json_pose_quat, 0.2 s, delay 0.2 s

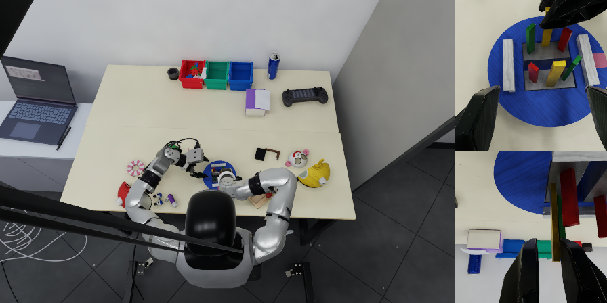R 311 -15 101, 70 6 -71, -8 100 0, 16. L 318 65 104, 1 -76 -65, -100 -2 0, 64. Camera -110 -47 1058, 47 3 -88, 2 -100 -2
{"right": {"position": [0.311, -0.015, 0.101], "rotation": [0.381, -0.038, 0.924, 0.017], "gripper": 0.016}, "left": {"position": [0.318, 0.065, 0.104], "rotation": [0.294, 0.646, -0.637, 0.301], "gripper": 0.064}}

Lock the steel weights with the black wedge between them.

{"right": {"position": [0.282, -0.015, 0.130], "rotation": [0.381, -0.040, 0.923, 0.024]}}
